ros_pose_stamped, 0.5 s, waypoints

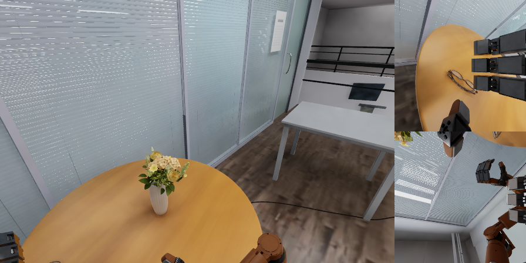R 319 109 236, 68 53 50, 73 -41 -55, 114, tips -129 -30 147, -226 -162 111, -203 -194 109, -176 -221 95. L 345 561 135, 34 13 -93, 93 -18 31, 41, tips -134 60 128, -137 109 127, -111 134 127, -87 159 115. Base. Head 0 28. Camera 76 0 754, 89 1 -46, 0 -100 -2
right_pose: {position: {x: 0.3188, y: 0.1087, z: 0.2364}, orientation: {x: -0.499, y: 0.005, z: -0.676, w: 0.543}}
right_gripper: {position: 0.1140}
right_thumb: {thumb_x: -0.1286, thumb_y: -0.0301, thumb_z: 0.1473}
right_index: {index_x: -0.2262, index_y: -0.1623, index_z: 0.1113}
right_middle: {middle_x: -0.2030, middle_y: -0.1944, middle_z: 0.1086}
right_ring: {ring_x: -0.1764, ring_y: -0.2212, ring_z: 0.0951}
left_pose: {position: {x: 0.3446, y: 0.5609, z: 0.1354}, orientation: {x: 0.749, y: 0.636, z: 0.175, w: 0.060}}
left_gripper: {position: 0.0415}
left_thumb: {thumb_x: -0.1342, thumb_y: 0.0605, thumb_z: 0.1278}
left_index: {index_x: -0.1367, index_y: 0.1091, index_z: 0.1274}
left_middle: {middle_x: -0.1107, middle_y: 0.1341, middle_z: 0.1270}
left_ring: {ring_x: -0.0868, ring_y: 0.1587, ring_z: 0.1153}
base: {forward: 0.0000, left: 0.0000, turn_left: 0.000}
head: {pan: 0.000, tilt: 0.492}

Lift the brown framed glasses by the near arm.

right_pose: {position: {x: 0.3187, y: 0.1088, z: 0.2365}, orientation: {x: -0.499, y: 0.005, z: -0.675, w: 0.544}}
right_thumb: {thumb_x: -0.1288, thumb_y: -0.0299, thumb_z: 0.1473}
right_index: {index_x: -0.2256, index_y: -0.1619, index_z: 0.1119}
right_middle: {middle_x: -0.2029, middle_y: -0.1944, middle_z: 0.1088}
right_ring: {ring_x: -0.1761, ring_y: -0.2210, ring_z: 0.0954}
left_pose: {position: {x: 0.3446, y: 0.5609, z: 0.1353}, orientation: {x: 0.749, y: 0.637, z: 0.176, w: 0.061}}
left_gripper: {position: 0.0409}
left_thumb: {thumb_x: -0.1342, thumb_y: 0.0603, thumb_z: 0.1280}
left_index: {index_x: -0.1366, index_y: 0.1091, index_z: 0.1274}
left_middle: {middle_x: -0.1101, middle_y: 0.1335, middle_z: 0.1270}
left_ring: {ring_x: -0.0868, ring_y: 0.1588, ring_z: 0.1153}
base: {forward: 0.0247, left: 0.0070, turn_left: -0.028}
